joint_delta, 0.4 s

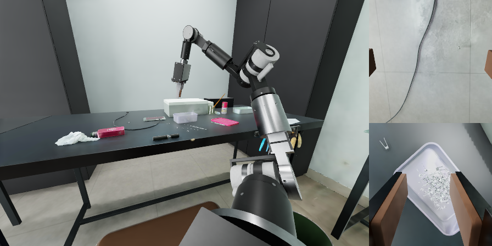R joints 64 61 -40 -41 124 115 -15, 523 -610 154, 24 -3 -97, 31 -95 10, 28. L joints -44 39 4 -116 -113 100 -24, 492 470 -85, 28 4 -96, -64 -74 -21, 74. Torso joints 135. Base. Head -56 17. Camera 96 -35 208, 53 -79 -29, -83 -56 0

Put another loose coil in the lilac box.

R489501498488512494482501 B500500500 E501500
